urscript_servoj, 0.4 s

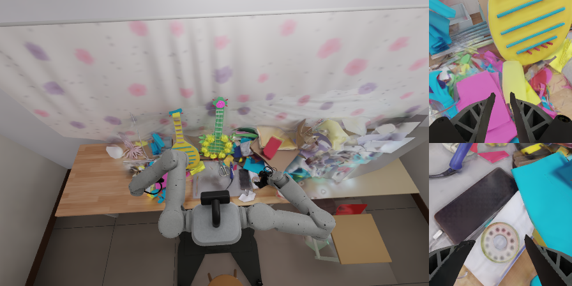R joints 5 13 -38 -116 45 25 28, 306 -319 68, 34 36 -87, 72 -69 -1, 65. L joints 161 95 -34 -119 165 -51 -76, 360 372 160, 57 -24 -79, -38 -92 1, 23. Camera -110 0 1374, 49 -1 -87, -5 -100 -2
servoj([0.0949, 0.2192, -0.6582, -2.0211, 0.7813, 0.4443, 0.4858]) # right
rq_move(54) # right
servoj([2.8168, 1.6567, -0.5969, -2.0820, 2.8723, -0.8835, -1.3348]) # left
rq_move(182) # left

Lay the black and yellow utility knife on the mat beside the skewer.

servoj([0.1362, 0.0868, -0.6355, -2.0277, 0.6871, 0.4722, 0.5808]) # right
rq_move(51) # right
rq_move(181) # left
